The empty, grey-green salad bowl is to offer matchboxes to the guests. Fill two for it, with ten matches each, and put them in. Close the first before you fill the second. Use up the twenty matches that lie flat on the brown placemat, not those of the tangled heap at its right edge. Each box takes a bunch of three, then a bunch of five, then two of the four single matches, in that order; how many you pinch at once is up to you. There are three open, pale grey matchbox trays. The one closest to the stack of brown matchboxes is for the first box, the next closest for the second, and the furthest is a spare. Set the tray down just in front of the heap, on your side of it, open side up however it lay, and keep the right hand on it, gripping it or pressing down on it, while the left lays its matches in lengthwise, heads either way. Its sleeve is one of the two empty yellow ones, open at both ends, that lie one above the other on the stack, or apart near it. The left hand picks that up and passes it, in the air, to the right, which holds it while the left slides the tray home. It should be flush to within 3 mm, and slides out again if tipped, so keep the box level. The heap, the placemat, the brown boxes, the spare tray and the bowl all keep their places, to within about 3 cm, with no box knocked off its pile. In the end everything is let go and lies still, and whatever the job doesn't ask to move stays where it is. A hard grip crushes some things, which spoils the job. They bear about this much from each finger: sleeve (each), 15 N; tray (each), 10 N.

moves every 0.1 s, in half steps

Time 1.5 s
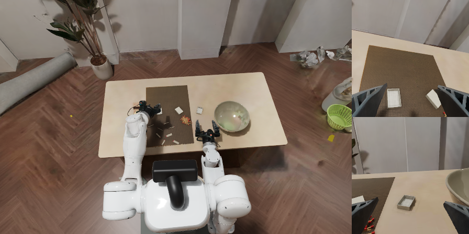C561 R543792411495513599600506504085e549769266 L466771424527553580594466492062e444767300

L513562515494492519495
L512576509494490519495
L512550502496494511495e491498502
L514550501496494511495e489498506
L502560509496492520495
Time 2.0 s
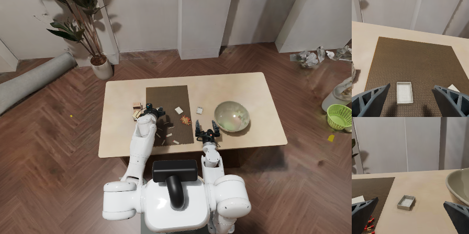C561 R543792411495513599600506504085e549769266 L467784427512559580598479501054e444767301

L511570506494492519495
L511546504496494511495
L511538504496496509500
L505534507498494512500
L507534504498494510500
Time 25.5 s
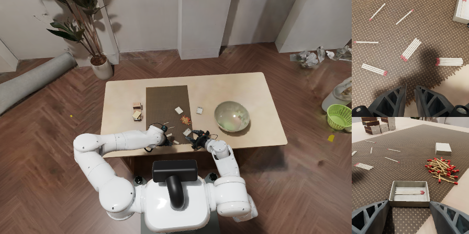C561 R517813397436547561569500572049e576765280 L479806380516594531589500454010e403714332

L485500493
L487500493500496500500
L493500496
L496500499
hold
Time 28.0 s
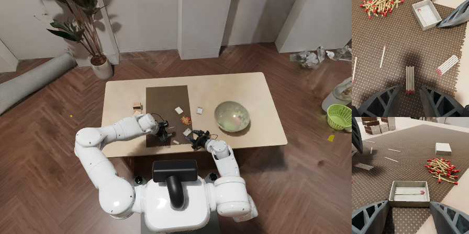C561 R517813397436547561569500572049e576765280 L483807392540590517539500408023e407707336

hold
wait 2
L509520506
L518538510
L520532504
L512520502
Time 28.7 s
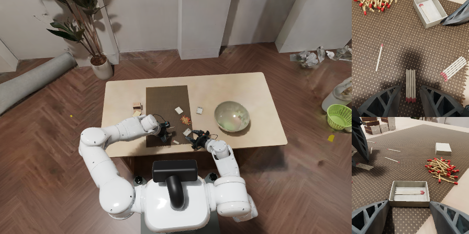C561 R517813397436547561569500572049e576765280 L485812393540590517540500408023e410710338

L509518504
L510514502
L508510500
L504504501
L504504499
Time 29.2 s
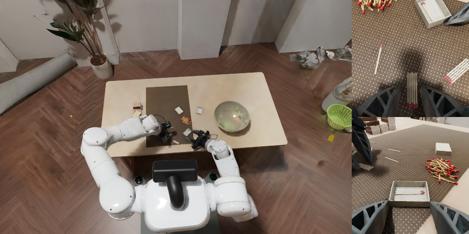C561 R517813397436547561569500572049e576765280 L486813394540590517540500408023e411711338

L504504499500500500495
L504504499500500500495
L502504498500500500490
L502504498500500500491
L500504500502500500492
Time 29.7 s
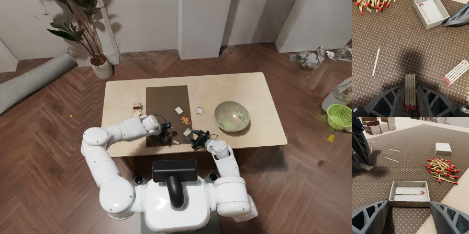C561 R517813397436547561569500572049e576765280 L486813394541590517540499408014e411712338

L500504502502500500494
L498504500502500500495
L498504500500500500495
L498504502500500500495
L498504502500500502495
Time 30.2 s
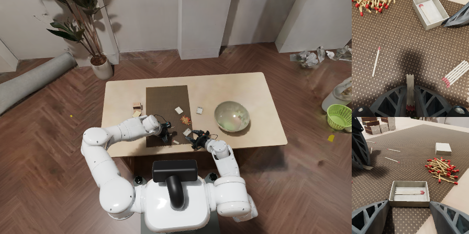C561 R517813397436547561569500572049e576765280 L487813394541590517539499408008e411711338

L498504500500500502505
L502476492
L505450485
L508456489
L506480499e489500494
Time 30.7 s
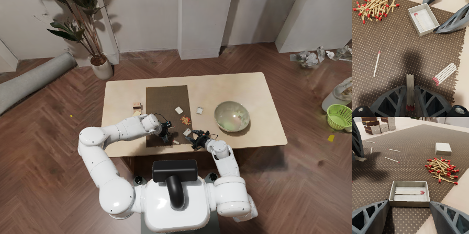C561 R517813397436547561569500572049e576765280 L487808392540590517539500408008e409709337

Le495508495
L503498496
hold
hold
hold
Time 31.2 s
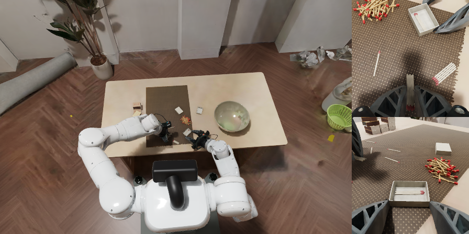C561 R517813397436547561569500572049e576765280 L487808392540590517540500408008e408710337

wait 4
L529498506500488500508
L559496512500478500500
L582494509500478498500
L554498505500486498500
L554498505500484498500
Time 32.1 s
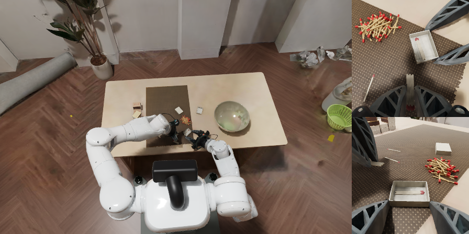C561 R517813397436547561569500572049e576765280 L499806394537590524554500416008e415715340

L561498513500476500500
L576496508498478500500
L552498505500486500500
L542506505500488500500
L536512505500488500500
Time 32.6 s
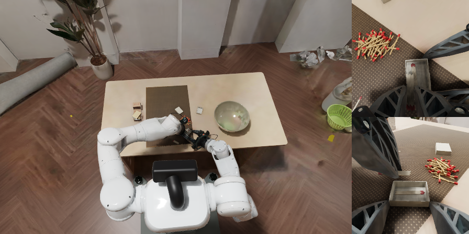C561 R517813397436547561569500572049e576765280 L512806397532590529567501426008e425721343

L536512503500490498500
L528512504500492498500e529502508
L522510503498492500500e527498510
L509504504
L505506505
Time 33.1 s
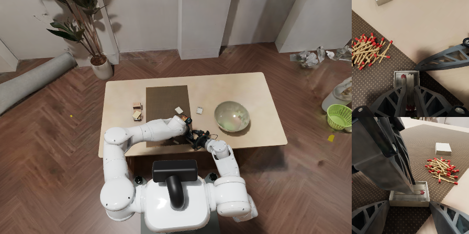C561 R517813397436547561569500572049e576765280 L517808397531590531571499430008e431723344

L502512502
L502516500
L500518498
L500516498
L502510498
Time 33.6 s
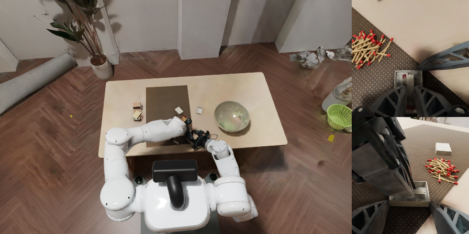C561 R517813397436547561569500572049e576765280 L517811398531590531571500430008e432724344

L502506498
hold
hold
L502502500500500500514
L502502500500500500506
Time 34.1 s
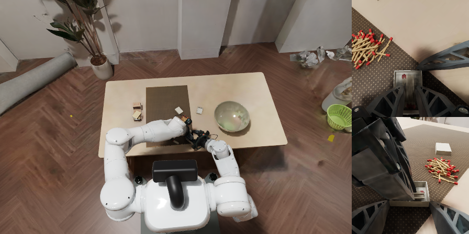C561 R517813397436547561569500572049e576765280 L517811398531590531571500430015e432724344

hold
hold
hold
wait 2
L496476501500502500500
L489452504
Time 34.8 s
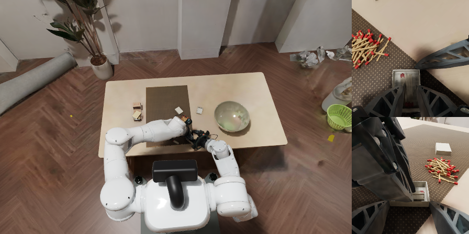C561 R517813397436547561569500572049e576765280 L516809397531590530571499429014e431723344

L463460521502510500500
L440484532502516500500
L428500532502514502500
L428500532502514502500
L428498532500516500500
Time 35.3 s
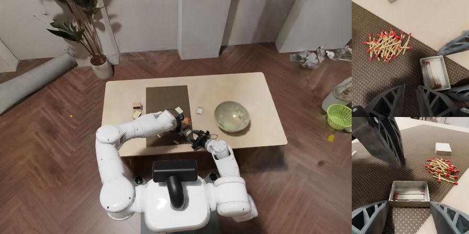C561 R517813397436547561569500572049e576765280 L504806403536590525559499419014e423716344

L429498534502512500500
L429498536502512502500
L432498531500516502500
L434498533502512502500
L457498522502506502500
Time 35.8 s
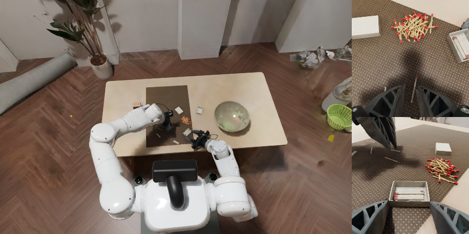C561 R517813397436547561569500572049e576765280 L489806409538590521548499413014e419710343

L466498515502506500500
L468498516502508500500
L463500519500504500500
L472498515500504500500
L477498512
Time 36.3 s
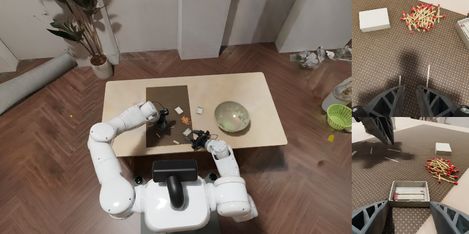C561 R517813397436547561569500572049e576765280 L483807412540590518543499410014e418709343

L480498510502502500500
L481498510500504500500
L480498510
L483496511502502500500
L489498506
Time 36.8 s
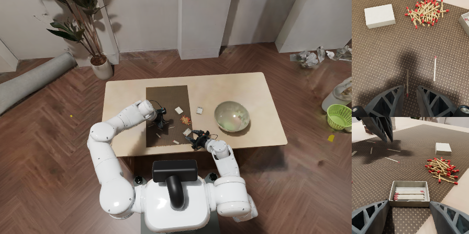C561 R517813397436547561569500572049e576765280 L479806414541590517540499409014e418709343

L491498504
L493498505
L497498504
L497498504
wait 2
L507518506500502500500
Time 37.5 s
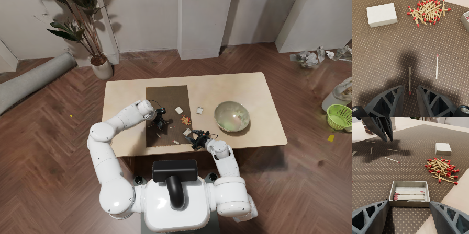C561 R517813397436547561569500572049e576765280 L478807415541590518540500408014e419709343

L516538510
L516536501
L511524498
L507518504
L508516500
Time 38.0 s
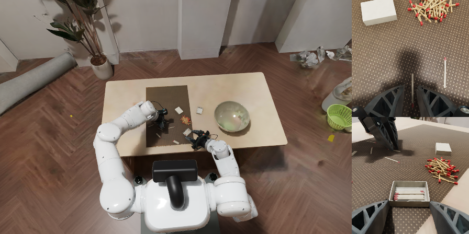C561 R517813397436547561569500572049e576765280 L481813416541590518540500408014e424713345

L505512497
L502506498
hold
L502502498500502500495
L500502498500502500495
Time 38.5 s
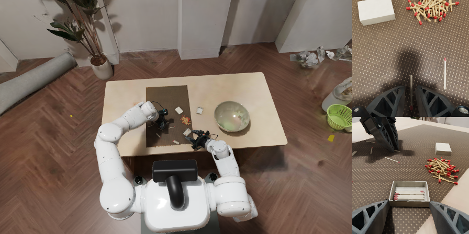C561 R517813397436547561569500572049e576765280 L481813416541590517539500408012e424714345

L500504498500500502495
L500502500500500502495
L500502500500500500495
L498502500
L496500499
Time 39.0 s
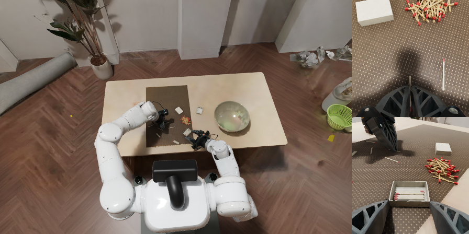C561 R517813397436547561569500572049e576765280 L482813416541590517539500408000e424713345

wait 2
L500474492
L505446485
L508454493
L508476502
L504496499
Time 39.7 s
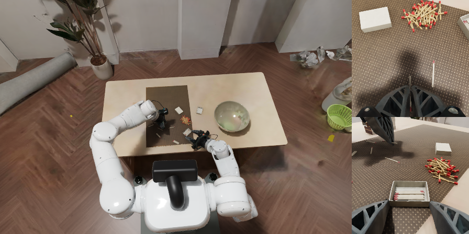C561 R517813397436547561569500572049e576765280 L482807414540590517539500408000e420709344

L504496501
L502496500
L502496500
L502496500
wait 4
L527498487500490500500
L554496477500482500500
L571496466498484500500
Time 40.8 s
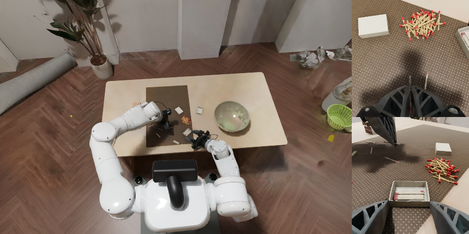C561 R517813397436547561569500572049e576765280 L488806412538590521548500412000e420710344

L571498466498482500500
L575498465500482498500
L575500463500482498500
L573500464498482498500
L571498466498484498500
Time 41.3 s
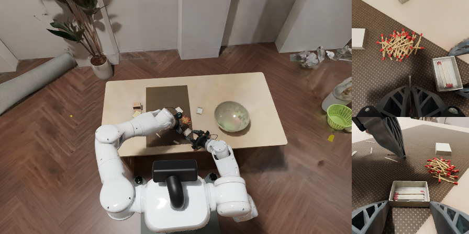C561 R517813397436547561569500572049e576765280 L504805405534590528563501423000e424716344

L561498470498486500500
L548500475498490500500
L537508481500492498500
L528516485500494500500
L526518485498496500500
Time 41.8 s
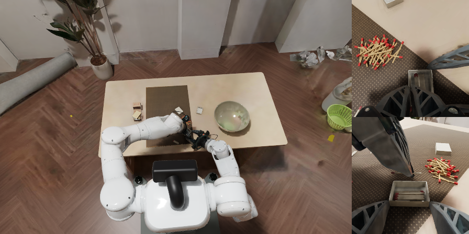C561 R517813397436547561569500572049e576765280 L513806400531590530569500428000e429721344

L522514490500496500500
L513512495
L509514496
L504516501
L502518500e507496504
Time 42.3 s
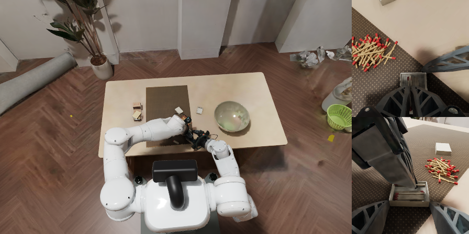C561 R517813397436547561569500572049e576765280 L516810399531590531571500429000e431723344

L502518498e507496504
L500510500
hold
hold
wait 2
L502500500500498500510
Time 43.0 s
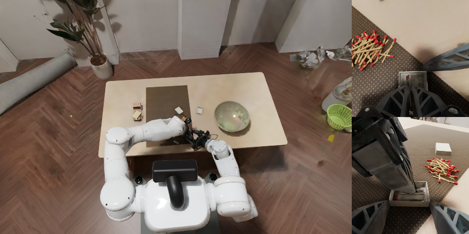C561 R517813397436547561569500572049e576765280 L516811399531590531571500429000e432723345

L502500500500498500510
L502500498500500498507
hold
hold
hold
L494478501500502500500
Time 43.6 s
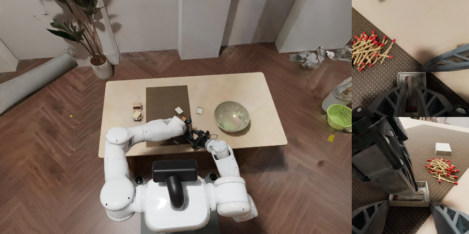C561 R517813397436547561569500572049e576765280 L516811399531590531571500429009e431722344

L489454504500504500500
L466460515502516500500
L444482521502528500500
L423500525500532502500
L423500527500532502500
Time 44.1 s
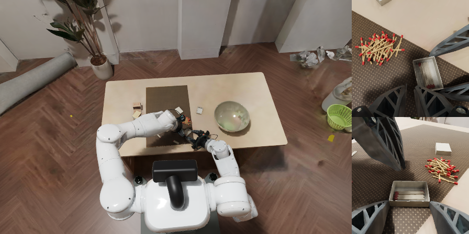C561 R517813397436547561569500572049e576765280 L506806401538590523554498416009e424714344

L448498522502516502500
L455498519504514503500
L460500514502520500500
L449500520502518502500
L470498514502510500500
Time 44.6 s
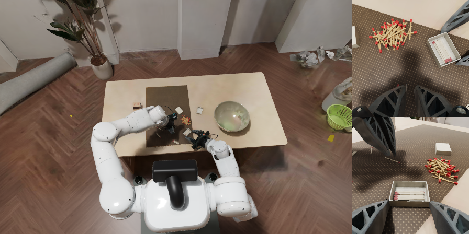C561 R517813397436547561569500572049e576765280 L496806405540590517540500408009e421709344

L478498510500508500500
L478500508500510500500
L473500513502508502500
L478500508500508500500
L482498507500508500500
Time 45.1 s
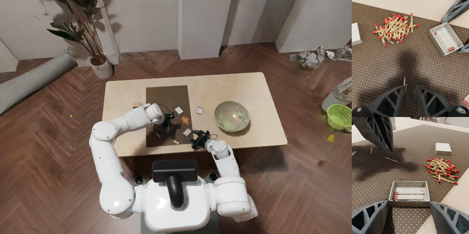C561 R517813397436547561569500572049e576765280 L491806406542590514532499405009e420708344

L482500508502506500500
L482498508502506500500
L482500507500506502500
L489498506
L497498504
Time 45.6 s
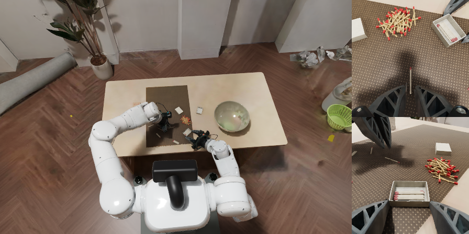C561 R517813397436547561569500572049e576765280 L488806407542590512529500404009e421707344

hold
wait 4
L509524504
L519542506
L515538499
L508524500
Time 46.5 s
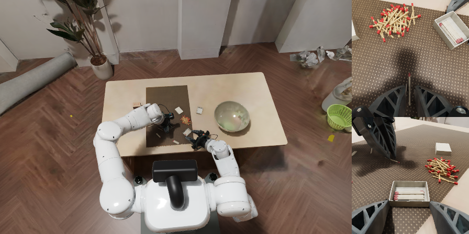C561 R517813397436547561569500572049e576765280 L491811408542590512528500404009e425711345

L505520503
L506516499
L504512501
L500506502
hold
